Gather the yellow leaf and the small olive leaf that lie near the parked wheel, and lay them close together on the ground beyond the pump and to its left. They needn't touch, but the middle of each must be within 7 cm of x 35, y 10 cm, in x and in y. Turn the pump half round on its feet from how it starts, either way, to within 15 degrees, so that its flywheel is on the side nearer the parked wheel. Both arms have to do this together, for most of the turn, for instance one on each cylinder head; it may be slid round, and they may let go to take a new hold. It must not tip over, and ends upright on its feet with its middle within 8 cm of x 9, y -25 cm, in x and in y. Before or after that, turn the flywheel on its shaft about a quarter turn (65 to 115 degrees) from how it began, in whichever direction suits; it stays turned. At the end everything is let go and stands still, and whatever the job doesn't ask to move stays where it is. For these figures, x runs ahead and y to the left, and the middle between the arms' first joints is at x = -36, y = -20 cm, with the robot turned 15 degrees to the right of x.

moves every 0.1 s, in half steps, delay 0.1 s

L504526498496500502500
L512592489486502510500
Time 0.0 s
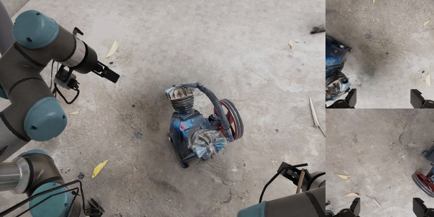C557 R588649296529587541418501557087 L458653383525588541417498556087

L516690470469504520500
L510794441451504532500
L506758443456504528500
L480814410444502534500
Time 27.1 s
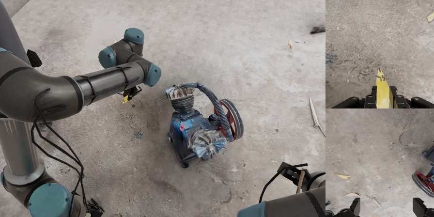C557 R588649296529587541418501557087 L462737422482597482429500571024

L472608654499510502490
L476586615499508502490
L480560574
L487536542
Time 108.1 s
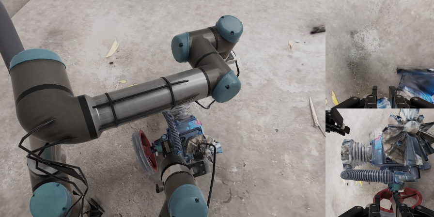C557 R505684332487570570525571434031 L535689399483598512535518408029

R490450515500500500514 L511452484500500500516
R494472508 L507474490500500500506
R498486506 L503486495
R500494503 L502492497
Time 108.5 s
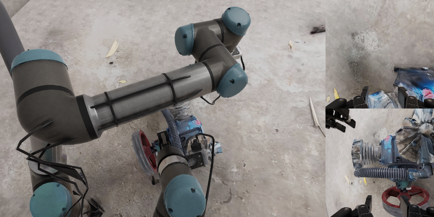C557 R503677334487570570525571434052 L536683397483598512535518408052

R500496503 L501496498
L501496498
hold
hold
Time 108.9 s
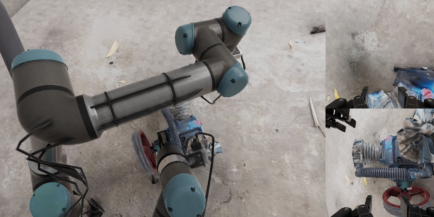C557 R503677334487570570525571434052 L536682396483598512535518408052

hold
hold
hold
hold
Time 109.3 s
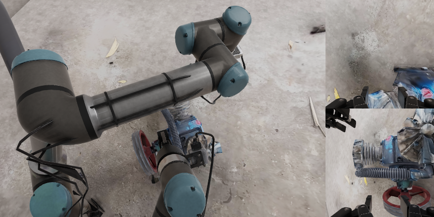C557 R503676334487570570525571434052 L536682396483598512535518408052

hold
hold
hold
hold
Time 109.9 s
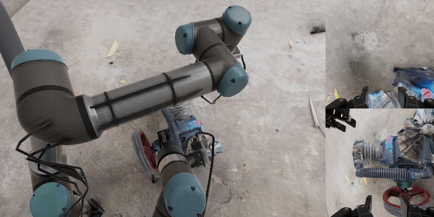C557 R503676334487570570525571434052 L536682396483598512535518408052

done
